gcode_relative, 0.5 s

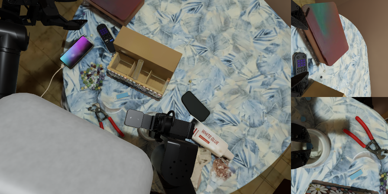R 233 -29 85, -10 19 -98, 87 49 0, 15. L 383 456 140, 77 -29 -57, -36 -93 -1, 92. Camera 187 -37 917, 13 12 -98, 67 -74 0

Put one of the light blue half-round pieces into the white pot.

T1 G91 G1 X0.9 Y5.6 Z-15.5 A-0.1 B-0.4 C0.4 S0.0
